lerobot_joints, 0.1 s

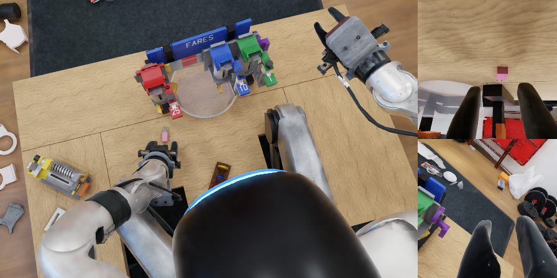R joints -1 -103 19 -19 66 -17 -22, 329 -269 465, 96 6 -28, 21 -82 53, 21. L joints -75 49 -104 7 80 0 -28, 299 70 211, 53 -25 -81, 39 92 -3, 36. Camera 118 34 942, 21 -9 -97, -38 -92 0
{"right_j1.pos": -1.4, "right_j2.pos": -103.2, "right_j3.pos": 18.8, "right_j4.pos": -18.5, "right_j5.pos": 66.2, "right_j6.pos": -17.1, "right_j7.pos": -22.2, "right_grip.pos": 25, "left_j1.pos": -75.2, "left_j2.pos": 49.3, "left_j3.pos": -104.3, "left_j4.pos": 7.3, "left_j5.pos": 79.8, "left_j6.pos": 0.0, "left_j7.pos": -28.2, "left_grip.pos": 42}

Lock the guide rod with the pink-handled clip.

{"right_j1.pos": -1.5, "right_j2.pos": -103.7, "right_j3.pos": 18.6, "right_j4.pos": -17.9, "right_j5.pos": 65.9, "right_j6.pos": -17.0, "right_j7.pos": -22.5, "right_grip.pos": 24, "left_j1.pos": -75.7, "left_j2.pos": 49.2, "left_j3.pos": -104.3, "left_j4.pos": 7.8, "left_j5.pos": 80.5, "left_j6.pos": 0.1, "left_j7.pos": -28.1, "left_grip.pos": 42}
